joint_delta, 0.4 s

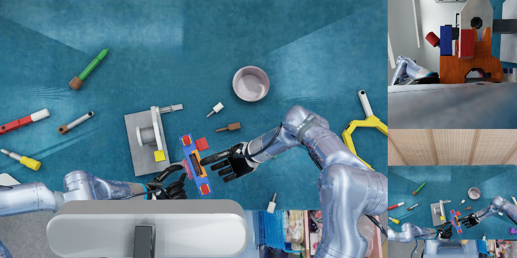R joints 82 -69 -10 -68 8 -55 54, 306 -54 180, 2 100 0, -1 0 -100, 35, tips -17 92 118, -34 116 143, -35 76 91, -47 74 74, -61 70 60. L joints -55 -77 -33 -111 -94 27 -21, 288 -1 147, 82 -47 -34, -47 -21 -86, 32, tips 9 94 120, 30 116 146, 31 83 91, 43 84 73, 56 79 58. Camera 235 -33 1152, 16 0 -99, 1 -100 0

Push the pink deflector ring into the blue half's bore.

R500500500500500500500465t500500500i500500500 L489493497509500503494502
